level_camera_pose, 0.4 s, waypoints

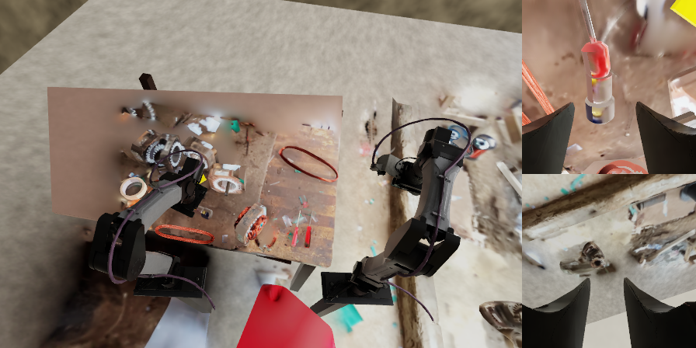R 501 759 429, 13 97 22, 38 -26 89, 35. L -228 910 441, -20 93 29, 42 -19 89, 63. Camera 982, 1 85 53, 100 -1 0
R625690357513597522538474589035 L443728360480593529542481589063

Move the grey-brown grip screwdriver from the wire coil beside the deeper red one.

R625690357512597522541475588034 L443728360480593529542481589064
